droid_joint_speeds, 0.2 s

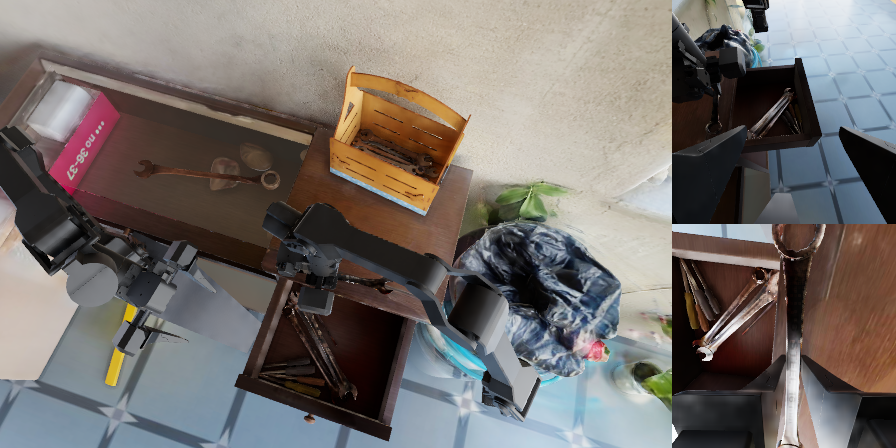R joints -22 124 100 -68 -1 -21, 105 1 50, -2 -4 -100, 99 11 -2, 11. L joints -20 35 37 -45 -16 -14, -57 174 178, -8 -76 -65, -99 11 -1, 86. Camera -97 -82 881, 35 11 -93, 31 -95 0

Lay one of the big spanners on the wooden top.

[-0.53, 0.69, 1.11, -0.41, -0.02, -1.04, 1.00, 0.00, 0.00, 0.00, 0.00, 0.00, 0.00, 0.00]
